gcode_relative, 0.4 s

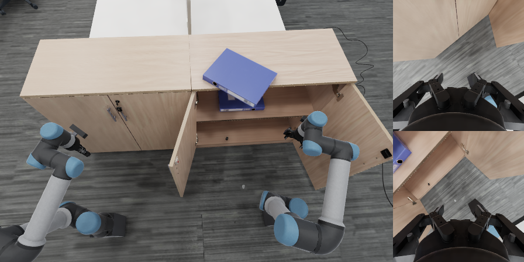R 337 -582 -202, 3 -1 -100, -65 -76 -1, 84. L 354 587 -179, 8 -1 -100, -62 -79 -4, 78. Camera -119 -3 948, 44 -3 -90, -6 -100 0

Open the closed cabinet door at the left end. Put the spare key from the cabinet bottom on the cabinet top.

T1 G91 G1 X42.1 Y46.0 Z-92.5 A-2.1 B-4.0 C3.4 S67.5
T2 G91 G1 X75.1 Y-54.3 Z26.4 A-9.1 B-16.7 C14.7 S40.1
